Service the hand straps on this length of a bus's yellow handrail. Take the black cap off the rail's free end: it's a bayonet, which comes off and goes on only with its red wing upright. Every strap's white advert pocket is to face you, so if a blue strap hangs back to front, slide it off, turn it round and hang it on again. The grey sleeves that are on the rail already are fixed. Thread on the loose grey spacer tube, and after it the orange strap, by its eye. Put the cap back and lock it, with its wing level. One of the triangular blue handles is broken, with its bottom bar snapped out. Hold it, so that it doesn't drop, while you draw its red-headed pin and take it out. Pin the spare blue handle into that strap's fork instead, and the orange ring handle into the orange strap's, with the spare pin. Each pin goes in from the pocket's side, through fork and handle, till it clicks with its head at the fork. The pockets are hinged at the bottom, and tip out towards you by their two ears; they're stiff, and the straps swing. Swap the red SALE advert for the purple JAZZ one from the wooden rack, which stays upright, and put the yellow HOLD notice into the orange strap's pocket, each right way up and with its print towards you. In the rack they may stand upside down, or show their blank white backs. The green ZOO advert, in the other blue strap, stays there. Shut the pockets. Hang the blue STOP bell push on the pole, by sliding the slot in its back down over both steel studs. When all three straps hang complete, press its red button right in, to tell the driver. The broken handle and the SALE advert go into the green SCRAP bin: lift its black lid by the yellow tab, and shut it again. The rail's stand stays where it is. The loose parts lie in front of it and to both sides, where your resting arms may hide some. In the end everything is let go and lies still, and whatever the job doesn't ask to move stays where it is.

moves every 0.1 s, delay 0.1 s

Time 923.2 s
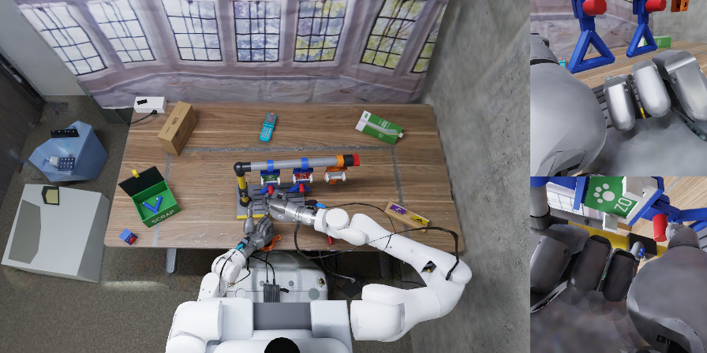C565 R499794371481542589596527507034e619751285 L484812365527454585572568514081e423781228

R496511492495503499500 L464497493502493510500
R493522485491506499500 L463499495501494510500
R488526478490505500500 L463500497501494511500
R488528475490505499514 L462499501502493511500
R488529474489506498514 L463498504502493510500
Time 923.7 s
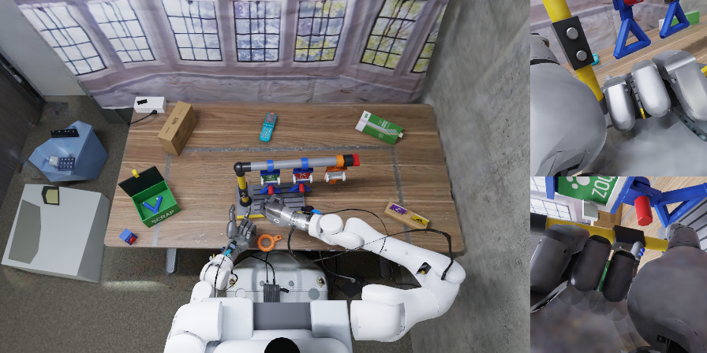C565 R498801366489552585596526496037e617755285 L468811364526455586558578523081e420777222

R488528474489506498507 L464498505503493510500
R489526473490505497520 L470492513505493508500
R490527472491504496519 L475487520507493505500
R489526472491504497509 L478484525508493504500
R491524470491504496520 L480482526509493503500
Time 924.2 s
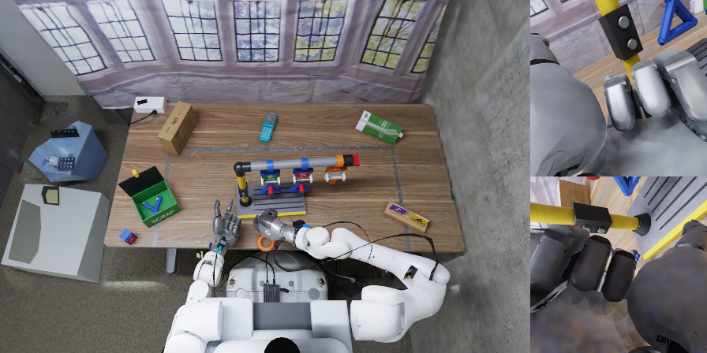C565 R494815354501565576597519482064e610763285 L453807370523451584543583536081e419777223

R493524470491504494519 L484479527510494502500
R493521472493503495508 L487480525509495502500
R493513479495501497500 L491487518505496501500
R496513482496501497500 L496495508
R498512485497501497500 L500500502
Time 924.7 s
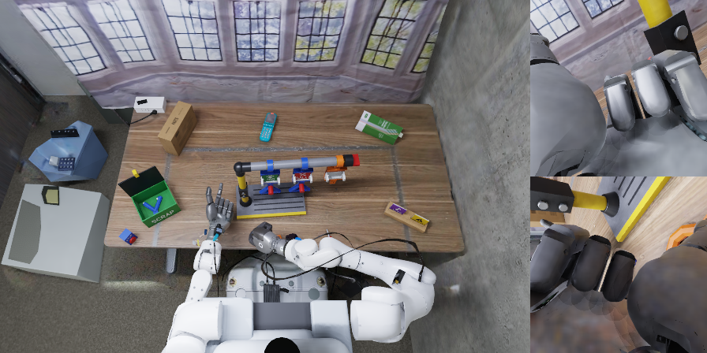C565 R491824342512574567596508474083e603771284 L446798381518441579537578551081e422782230

R498513485497500497500 L501502500
R498511487497500497500 L500502500
R498509490497501497500 L500502500
R498507491
R498506493
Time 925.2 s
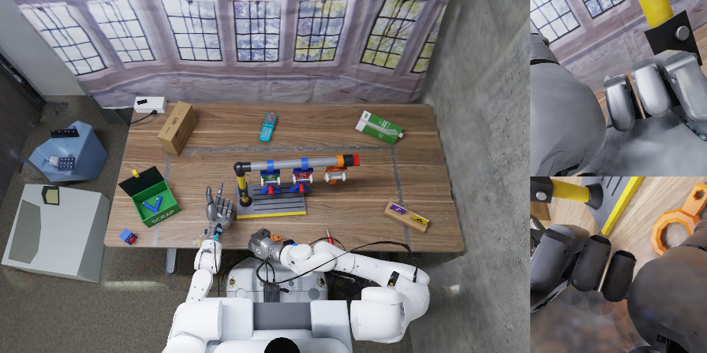C565 R490828337516576563596503472083e601773284 L446799380517441579537578550081e422782230

R499506492498500498500
R499506493
R498505494
R500504497
R500503497
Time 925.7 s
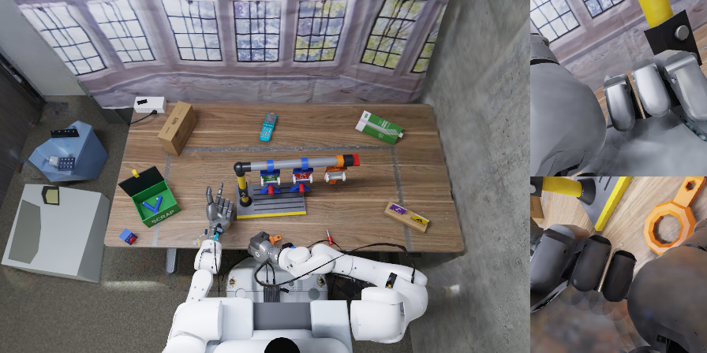C565 R490830334517576562596501472083e599775283 L446799380517441579537578550081e423782230

hold
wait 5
R501508506
R503516511499500499500
R506520514
R504517514
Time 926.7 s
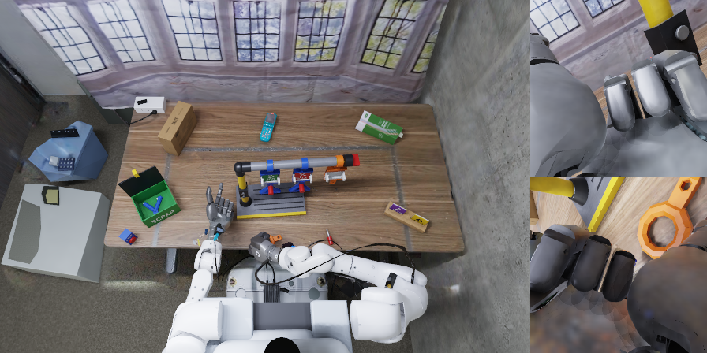C565 R491836337518577561596500472083e599775283 L446799380517441579537578550081e423782230

R502510509
R502506506500500500493
R500504507500500500493
R501503506500501500460
R501501504501501500460
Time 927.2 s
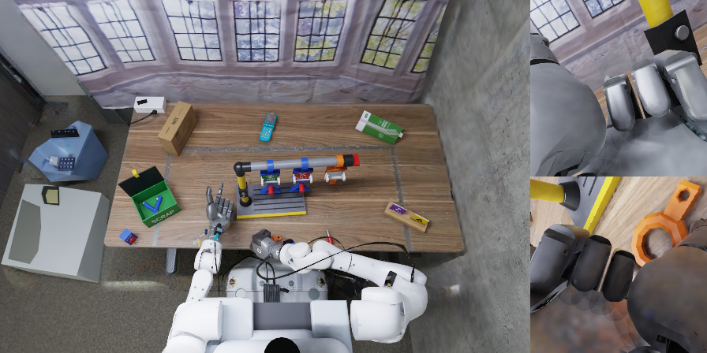C565 R492840340518577561596500472068e599774284 L446799380517441579537578550081e423782230

R502500502501500500460
R501500500500500500460
R500500499500500500460
R500488499
R500475499
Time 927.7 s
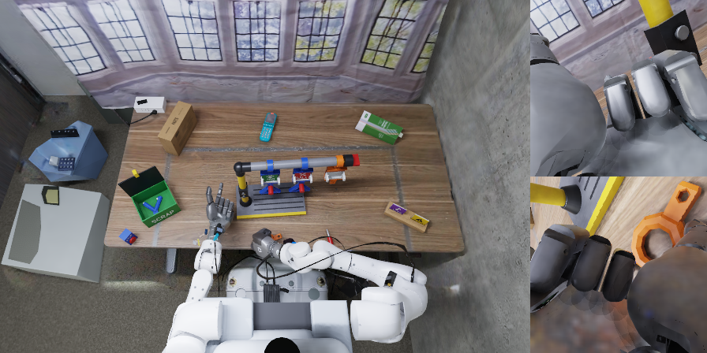C565 R492839340518577561596500472068e599774284 L446799380517441579537578550081e423782230

R498478503
R499488507
R501497503
R500498502
R500497502
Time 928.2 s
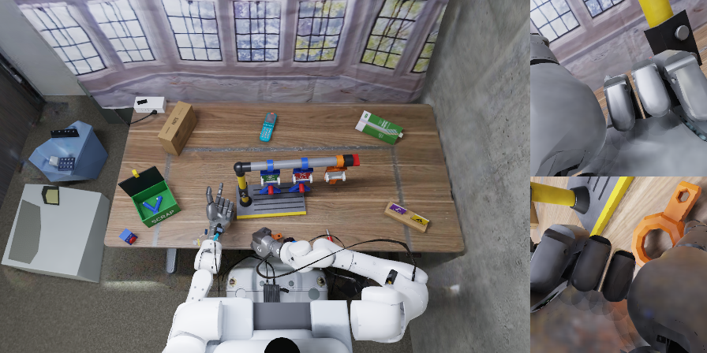C565 R492834340518577561596500472068e600773285 L446799380517441579537578550081e423782230

R500497502
R500498502
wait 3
R509494509496506503490 L506503491502502508500
R518489518492512506490 L512506482504504516500
R527486525491515507490 L517510476504506517496
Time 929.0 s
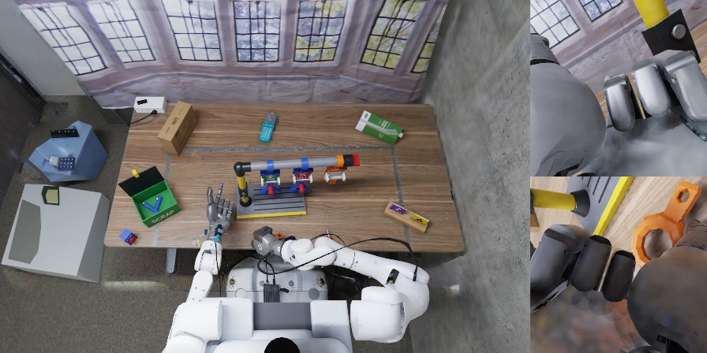C565 R495832343519581555593502465068e603771285 L448799378526441576529580553081e421781229

R531487523491515507490 L519510476504506517500
R535490518492512507490 L518508479503506515500
R536490513493510507490 L517507481503506513500
R533493509494508505490 L513504485503505511500
R533493507496507504490 L512505487503505510500
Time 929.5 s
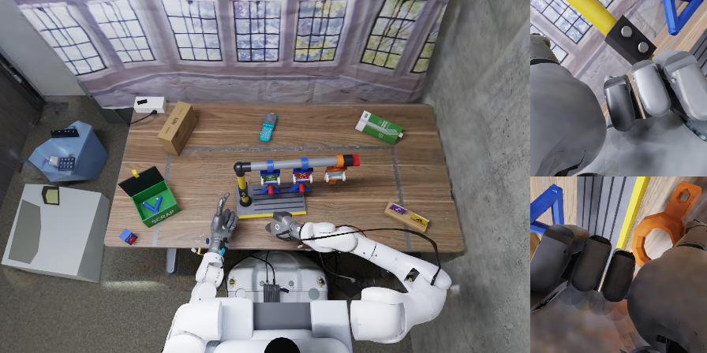C565 R511826350517591539584507446068e613761281 L456802368548445568513581557080e418777224

R534492504496505503490 L513504488504506510500
R538492503496505503490 L514505487503506511500
R524494503498503502490 L509504491502504506500
R525496504499503500490 L509503492502504506494
R529494502497503501490 L512503491503505509494
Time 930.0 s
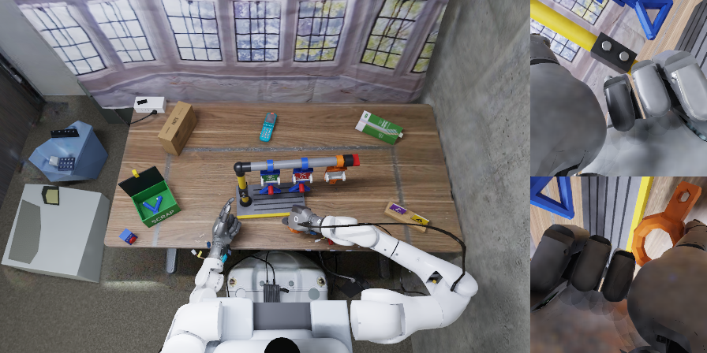C565 R524822352515593533580508440068e622750277 L461803364560449561506579560078e415776223

R538493506497504500490 L514504489504506510500
R526496505e507487489 L509503493502504506500
R526499506498503501490e505491488 L508504494502504506500
R530501505496505503490 L512503492504506509500
R541501510496507502490 L515504491505507510500
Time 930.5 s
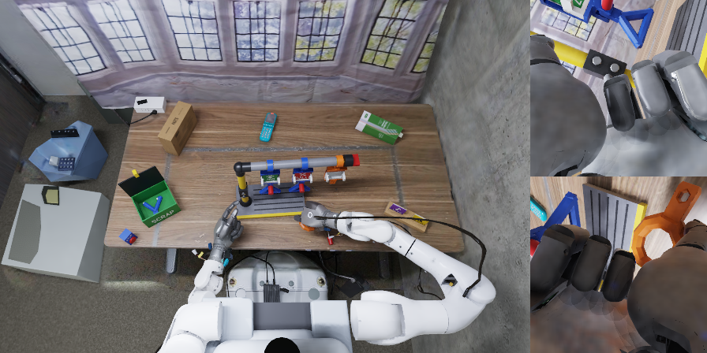C565 R538819354513595528576508436068e627739272 L467804359573456552499575566073e413775224

R527502506497505501490 L509502495503504506500
R528503504497505501490e503489490 L509502496503504506495
R531503501496507504490e503488486 L513502494505506508495
R541504503495509504490 L514503493505507509500
R542505498495510505490 L515504494505507510500
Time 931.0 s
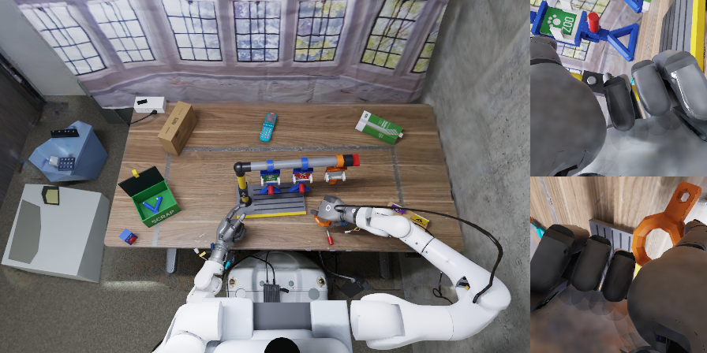C565 R553819356510597521569508428068e629732265 L473805356583463541496570572068e410774226

R542505496495511507490e500511468 L517503494506508511500
R536505493495510507490e498526466 L515503495506507509500
R536502494497512508490 L515503495506508509496
R537496495499513510490 L518504495507509511500
R530497496499511508490e493523468 L514502496505507508500
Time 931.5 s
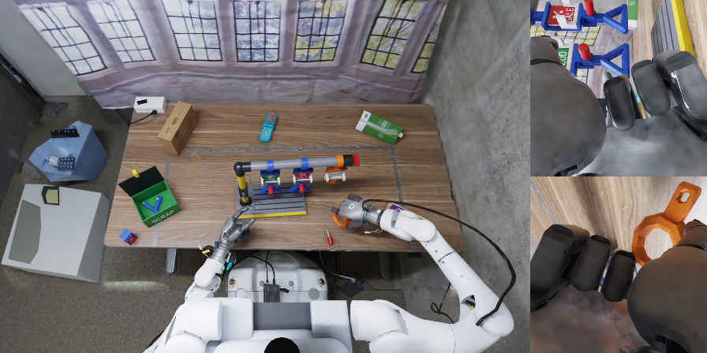C565 R570818354500599516554513417068e628737252 L481807353594476525494560580064e408775230

R531497494500511507490e491521469 L514503497505507508500
R532493493501512509490 L517504495507508510500
R531494494501511508490 L514503497506507508500
R530495491500511507490 L513503497505507507495
R532493489501512508490 L514504496506508509495
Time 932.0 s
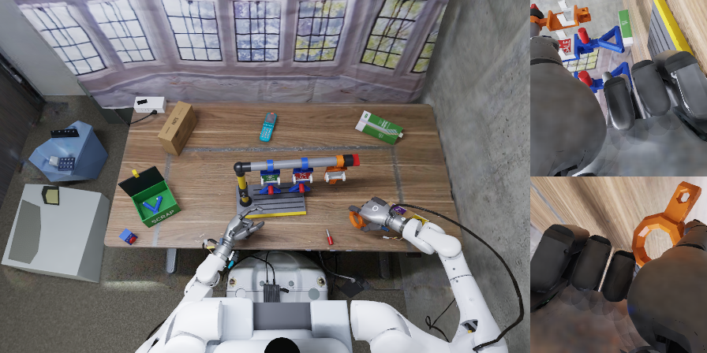C565 R584815351490598517536520409068e624744238 L488809351598487512496551586061e406776236

R533494489501511507490 L514503497507507509500
R520498492500506504490 L515503496508509510500
R507500497 L518505495509511511500
L519505495510511512500
L519505495510511512500
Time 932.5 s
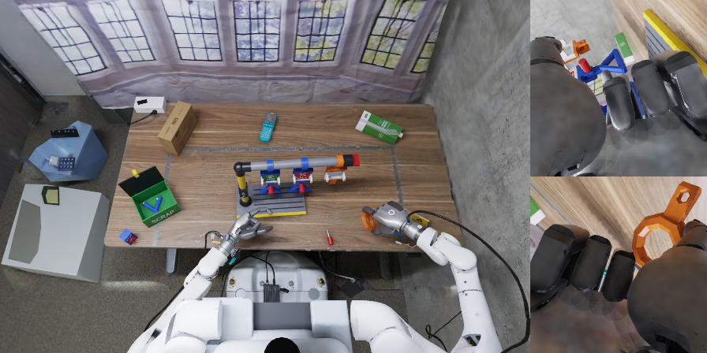C565 R592813349486597520527523406068e622746232 L497811349600506495502536593059e404776243

L519505494510512512493
L518506495510511512493
L518506495510511512500
L518506494510512512500
L517505494511511511500
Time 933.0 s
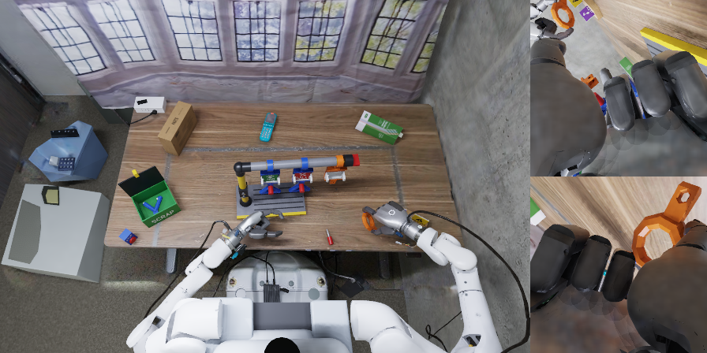C565 R592813348486597520526523406068e622746232 L506814345593529479516521597052e403777251

L517505494511511511500
L517505493511511511494
L517504495512511511494
L518503495512511511500
L518503494512512511500
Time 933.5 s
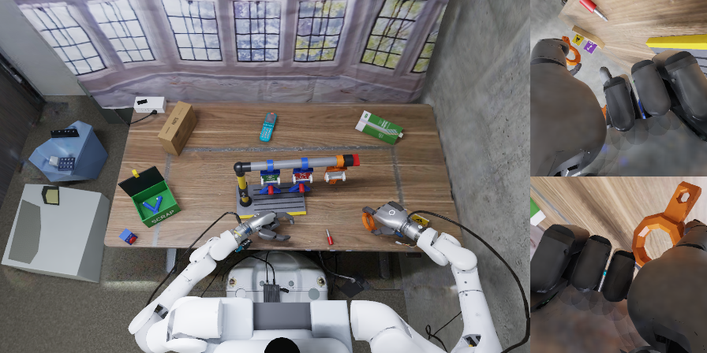C565 R592813348486597520526523406068e622746232 L514817342582550471530506595046e403778259

L518503495512511510495
L518503496512511510495
L520502495512511510500
L520501495513511509500
L519502495513510509500
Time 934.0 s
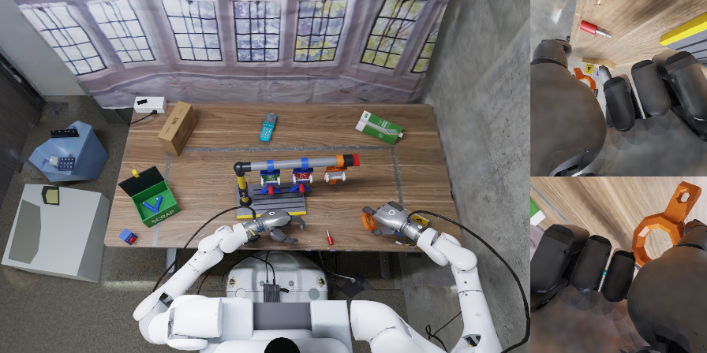C565 R592813348486597520526523406068e622746232 L523820339563572471550492586041e406779269

L518503495513510510500
L519503495513510510494
L518503496512510510494
L512501497507506505500
L510501498507506504500
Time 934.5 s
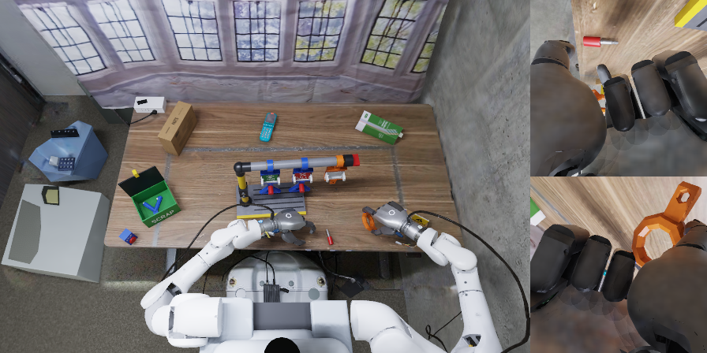C565 R592813348486597520526523406068e622746232 L531823337547586478564484575035e409780276

L509504498508506507500
L510502497507506506500
L507500498505504503500
L505501499504503503500
L506502498505503504500
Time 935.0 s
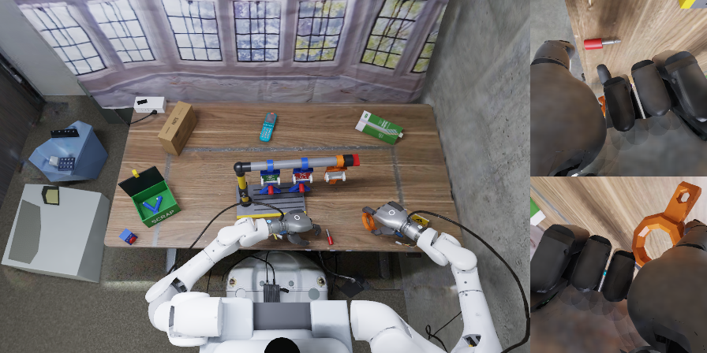C565 R592813348486597520526523406068e622746232 L534824336537592485572482567035e412780280

L508501498506504505500
L508501497506504505500
L507500498505503503500
L504500499502502501500
hold
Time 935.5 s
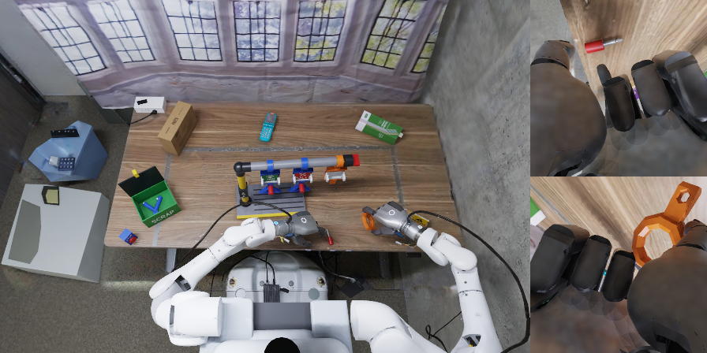C565 R592813348486597520526523406068e622746232 L538825336531595491576481562035e414781282

hold
hold
hold
L506502497506504505500
L513504496512507509500
L519500494514509509500
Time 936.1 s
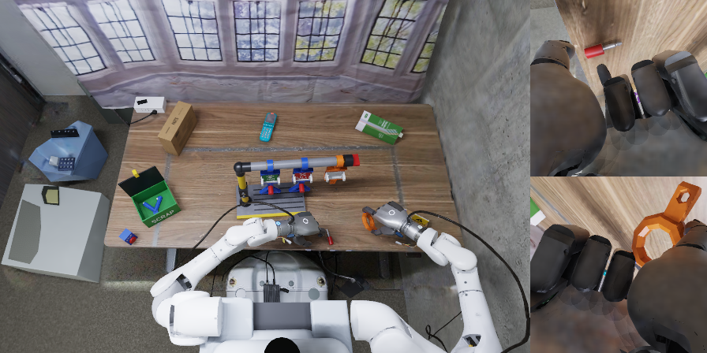C565 R592813348486597520526523406068e622746232 L538827336525597496579482558035e416781283

L520499493514509509500
L520499493515508509500
L521498492515508508500
L520499491515508508500
L520499492515508508500
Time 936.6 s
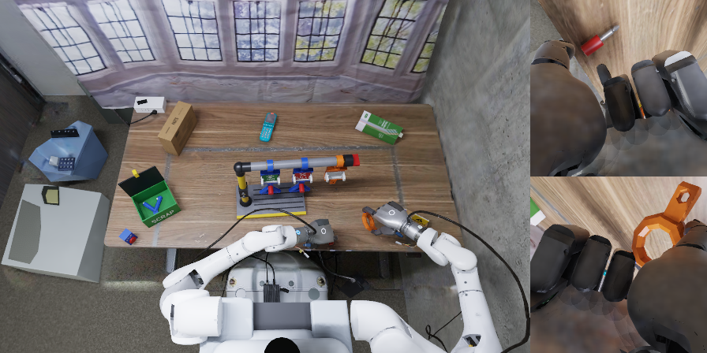C565 R592813348486597520526523406068e622746232 L548828333508597524590482540035e425783289

L519500491515507509500
L518501492515506509500
L516504491515506509500
L513506492514506509500
L507506493508504506500
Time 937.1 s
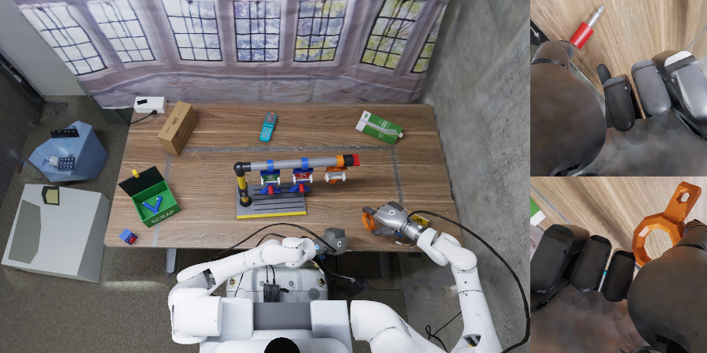C565 R592813348486597520526523406068e622746232 L555829331498588547595487528035e433784291

L505506495507503506500
L503507499509502507500
L505507496509503507500
L503505496506502504500
L502505498507502505500
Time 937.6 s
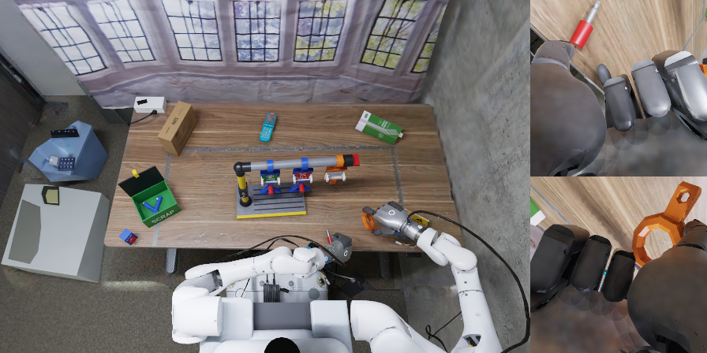C565 R592813348486597520526523406068e622746232 L557832330491579561598495521035e439785291

L501507500510502507500
L502507498509502507500
L502505496504501504500
L501502499
hold
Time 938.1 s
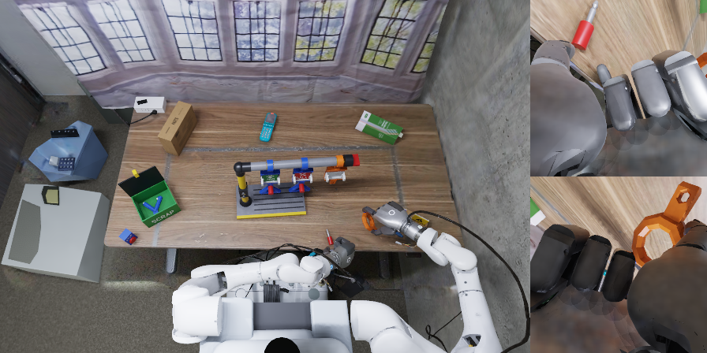C565 R592813348486597520526523406068e622746232 L558834329486571569598500519035e442785291

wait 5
L499507507
L498514513
L496518518
L495518518
L496512513
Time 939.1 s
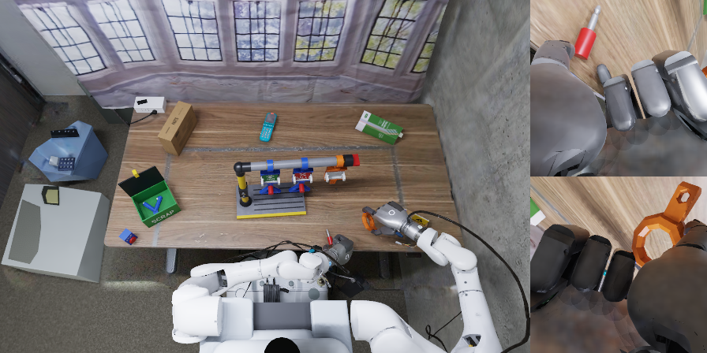C565 R592813348486597520526523406068e622746232 L557839334487571569598500519035e442785292

L497508509500500500489
L498506507500501500489
L497504506501500500474
L498502503501499500478
L499502500500500500488
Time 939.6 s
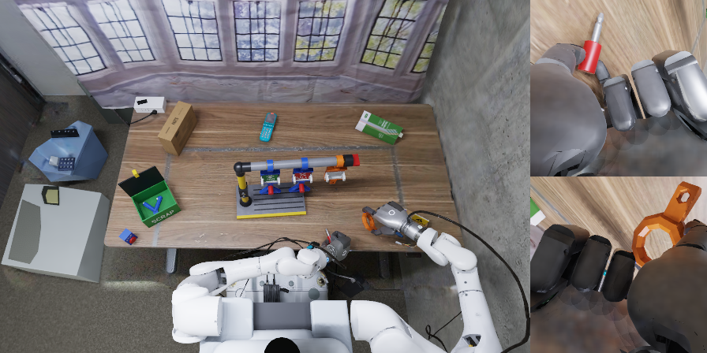C565 R592813348486597520526523406068e622746232 L556842338487570570598500519015e441784293

L500501499499500500488
L500501499499500500488
L500489499
L500476499
L502479501
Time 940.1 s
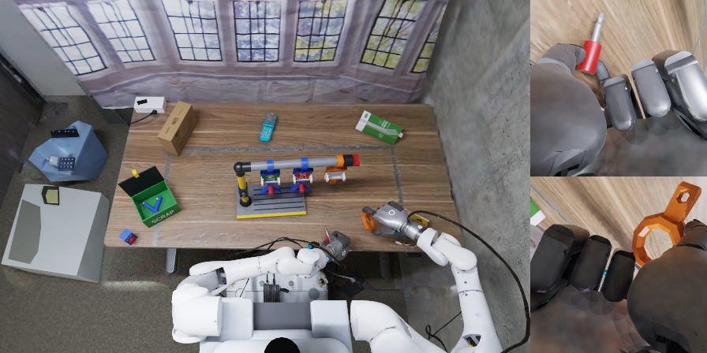C565 R592813348486597520526523406068e622746232 L556841337486571569598501519015e441784294

L502489503
L500498501
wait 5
R499498501499503504490 L501488510501502497490
R498497502498506509490 L502477520502503495490
R499498503497508510490 L501471529503503494490
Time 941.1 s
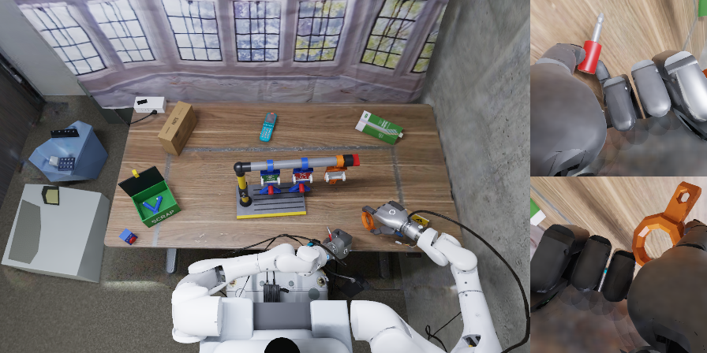C565 R591812349480596519521524405068e622746231 L557833340491571570599497516015e440783296

R501500502498505506490 L500480521502502496490
R500499502498504506490 L499480519502502496490
R499497504498506508490 L501476520502504495490
R499498504497507509490 L500470527503504494490
R500500502498505506490 L499479520502502496490
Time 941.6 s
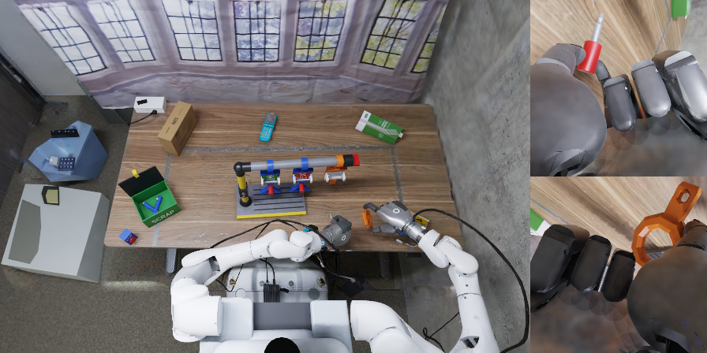C565 R591811350470593518509522403068e621747231 L558823349500569572599488511015e436779302

R500500502498505506490 L498479518502502496490
R499498504498506509490 L499475518502503495490
R499498504498507510490 L498468526504503495490
R500500503498505506490 L498478519503502497490
R500500502498505506490 L498478517502502497490
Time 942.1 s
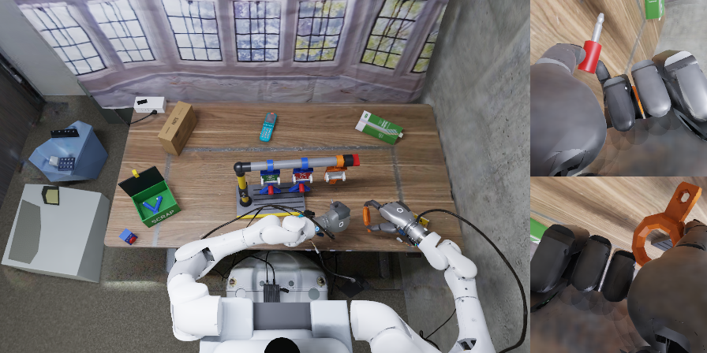C565 R590810351458589519495519402068e619749229 L558809360510566575598480505015e432774308

R499498503498506509490 L498475517502503496490
R499499503497507510490 L497467524504503495490
R500501502498504506490 L497478518503502497490e492488511
R499500504498506508490 L498491509e495493507
R498498506497509513490
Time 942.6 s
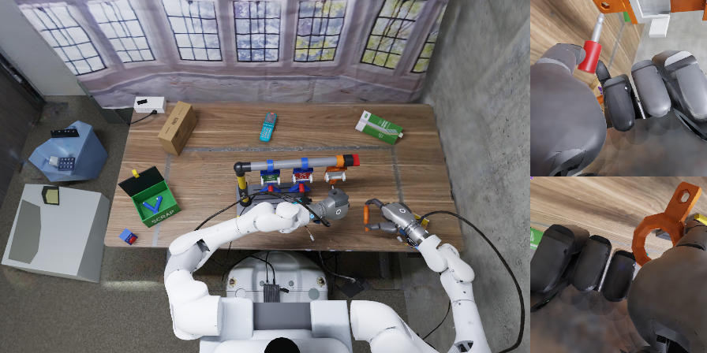C565 R590809353448583521484515402068e618751228 L557799367516563576597474500015e429770312

R497500505495511516490 L500502499
R497500505495510516490
R497500506495510516490
R498500506495510516490
R497500506495509516490
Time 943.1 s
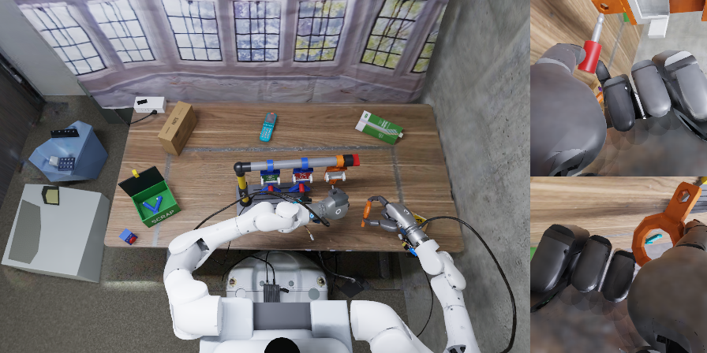C565 R590808356431567527463500407068e615755226 L557799367516563576597475500015e429769313

R497500507495509516490
R497499508494509516490
R497499507494508516490
R496498507495508516490
R497499508495509516490
